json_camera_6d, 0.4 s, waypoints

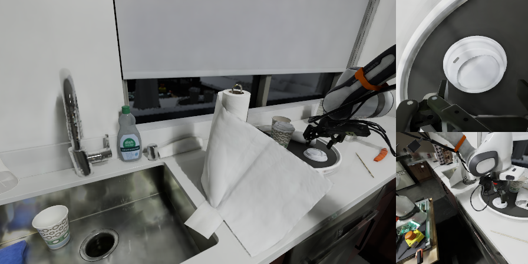R 518 65 833, -2 78 63, -99 -10 10, 85. Camera 438, 4 -91 -40
{"arm": {"position": [0.518, 0.065, 0.833], "rotation": [-0.137, 0.618, -0.775, -0.990, -0.099, 0.096], "gripper": 0.085}}

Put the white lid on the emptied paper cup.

{"arm": {"position": [0.520, 0.096, 0.844], "rotation": [-0.142, 0.613, -0.777, -0.990, -0.097, 0.104], "gripper": 0.085}}
